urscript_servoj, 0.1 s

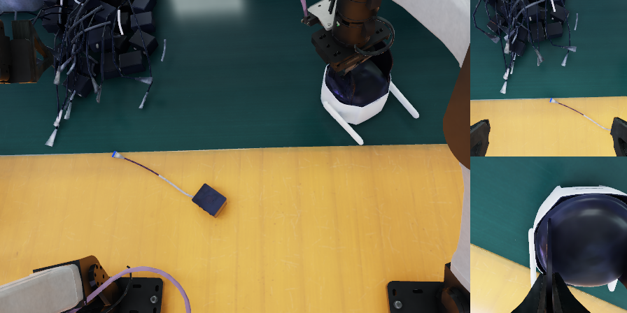R joints 22 122 107 -76 0 -8, 379 -128 121, -1 0 -100, 50 -87 0, 3. L joints 13 74 91 -78 7 11, 279 323 320, 51 0 -86, -1 -100 0, 90. Camera -12 -15 690, 37 11 -92, 2 -99 -11
servoj([0.3800, 2.1260, 1.8653, -1.3232, -0.0012, -0.1413]) # right
rq_move(247) # right
servoj([0.2274, 1.2892, 1.5943, -1.3587, 0.1190, 0.2005]) # left
rq_move(0) # left

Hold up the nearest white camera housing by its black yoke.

servoj([0.3812, 2.1266, 1.9218, -1.3772, -0.0023, -0.2131]) # right
rq_move(255) # right
